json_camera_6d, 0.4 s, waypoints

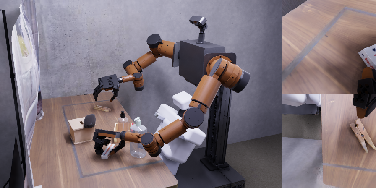R -279 33 2193, -2 83 55, 94 21 -27, 101, tips -93 -62 158, -141 -168 151, -116 -189 148, -38 -91 42, -19 -109 35. L -206 347 1619, -15 98 12, -98 -13 -12, 48, tips -94 75 148, -101 123 152, -78 141 150, -37 91 42, -18 109 35. Camera 902, 0 -94 -34
{"right": {"position": [-0.279, 0.033, 2.193], "rotation": [0.343, -0.514, 0.787, 0.939, 0.207, -0.274], "gripper": 0.101, "thumb": [-0.093, -0.062, 0.158], "index": [-0.141, -0.168, 0.151], "middle": [-0.116, -0.189, 0.148], "ring": [-0.038, -0.091, 0.042], "little": [-0.019, -0.109, 0.035]}, "left": {"position": [-0.206, 0.347, 1.619], "rotation": [0.101, 0.138, -0.985, -0.984, -0.131, -0.119], "gripper": 0.048, "thumb": [-0.094, 0.075, 0.148], "index": [-0.101, 0.123, 0.152], "middle": [-0.078, 0.141, 0.150], "ring": [-0.037, 0.091, 0.042], "little": [-0.018, 0.109, 0.035]}}

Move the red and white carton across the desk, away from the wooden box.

{"right": {"position": [-0.279, 0.034, 2.194], "rotation": [0.335, -0.510, 0.793, 0.942, 0.204, -0.266], "gripper": 0.100, "thumb": [-0.093, -0.062, 0.158], "index": [-0.141, -0.169, 0.150], "middle": [-0.117, -0.189, 0.148], "ring": [-0.038, -0.091, 0.042], "little": [-0.019, -0.109, 0.035]}, "left": {"position": [-0.210, 0.349, 1.624], "rotation": [0.096, 0.136, -0.986, -0.986, -0.124, -0.113], "gripper": 0.020, "thumb": [-0.101, 0.078, 0.145], "index": [-0.096, 0.115, 0.146], "middle": [-0.063, 0.118, 0.139], "ring": [-0.037, 0.091, 0.042], "little": [-0.018, 0.109, 0.035]}}
